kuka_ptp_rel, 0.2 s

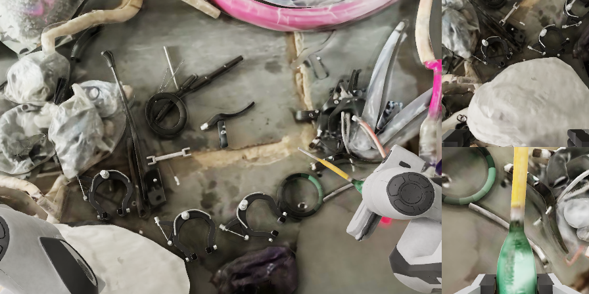R joints 60 10 -61 -169 -37 182 45, 328 -221 81, 13 -14 -98, 58 -79 19, 29. L joints 27 -15 -9 -140 -3 125 125, 430 367 313, 0 0 -100, -87 -50 0, 77. Camera 284 145 1176, 23 -10 -97, -40 -92 0

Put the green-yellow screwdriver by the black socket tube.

R: PTP_REL {A1 -0.07, A2 0.17, A3 0.19, A4 0.05, A5 0.24, A6 0.07, A7 -0.12}
R: GRIP(0.0)
L: GRIP(78.0)
